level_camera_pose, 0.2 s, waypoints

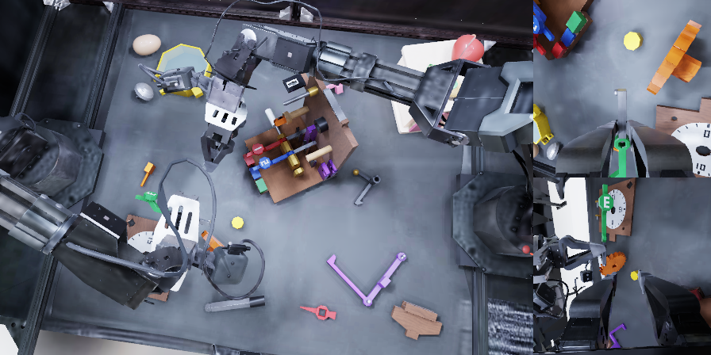R -106 580 166, -39 66 -64, 7 71 70, 26. L -147 610 66, 5 91 41, -27 41 -87, 7. Camera 718, -1 97 23, 100 1 0
R473645291461566436507571570026 L463652267505591541473541413007

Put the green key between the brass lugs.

R474645291461565435507572569025 L468647266503588547476546415000
